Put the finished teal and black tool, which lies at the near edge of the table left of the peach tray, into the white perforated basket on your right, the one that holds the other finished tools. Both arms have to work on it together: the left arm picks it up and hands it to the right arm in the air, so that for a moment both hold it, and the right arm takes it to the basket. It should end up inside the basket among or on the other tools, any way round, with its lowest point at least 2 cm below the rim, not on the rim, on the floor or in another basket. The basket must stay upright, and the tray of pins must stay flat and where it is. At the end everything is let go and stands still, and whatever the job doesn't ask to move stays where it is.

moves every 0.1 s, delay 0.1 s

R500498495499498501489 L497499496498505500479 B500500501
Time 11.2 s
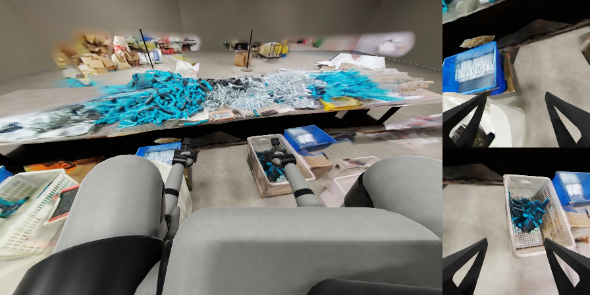C546 R584654387513567573598480500088e574602269 L444654388487566574598521498089e453601270

R501493493499496501489 L496499492497509500478
R502492486498493501492 L491497486495515501488
R502493480497492502500 L491497482494518501500
R503494478497492502500 L488499479493520502500
R503493478497492502500 L489500479492520502500
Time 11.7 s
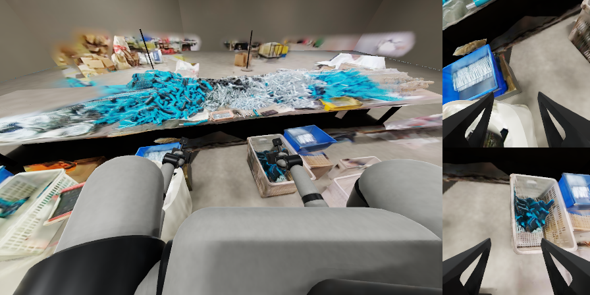C546 R584651381504569573598483510077e579602264 L440651384501570571594522476067e442597266

R505492478497492501500 L490499480493520502500
R503492479497492502500 L490497481494520502500
R503493479497492502500 L490497480493520501500
R503493479497492502500 L490498479492520501500
R503492478497492502500 L490497481493520501500
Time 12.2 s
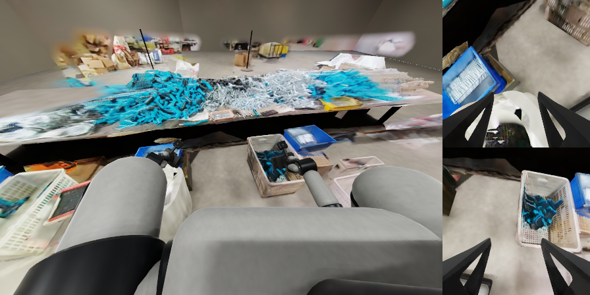C546 R585647369491572569596488526077e589600253 L434650373523580556577520440067e425585262

R502492478497492502500 L490497481493519502500
R502493478497491501500 L488496481493519502500
R501493478497491501500 L487496481493520502500
R502492479497492502500 L486496482493520502500
R501492479497492502500 L486495482494519502500
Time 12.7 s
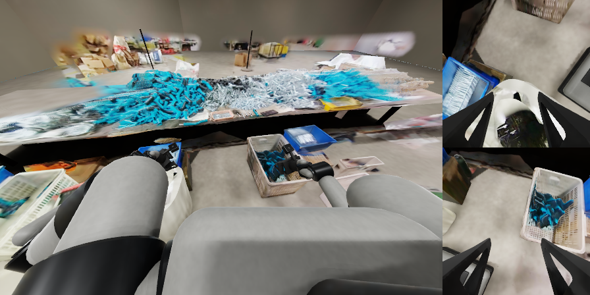C546 R585644360480574564592492538077e596596245 L430648365536585538554514417067e417575262

R501492479497491502500 L487495482494519502500
R500493480497491502500 L487496482494518502500
R500495488499494501500 L492498488495512502500
R499495490499495501500 L494498491496510501500
R499493491499495502500 L496498490497510500500
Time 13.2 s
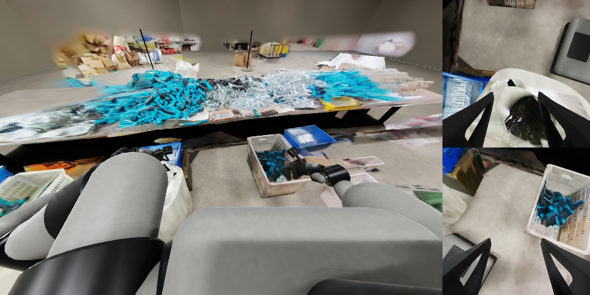C546 R586642351471577557587497548077e602592238 L424646358541589520529508405067e414569264

R501492492500496501500 L494498491497509501500
R498494493500496501500 L495499492497508501500
R497496495500497501500 L496499495498506501500
R499496496500497501500 L498500495498505500500
R499494496500496501500e507492498 L499500493497506500500
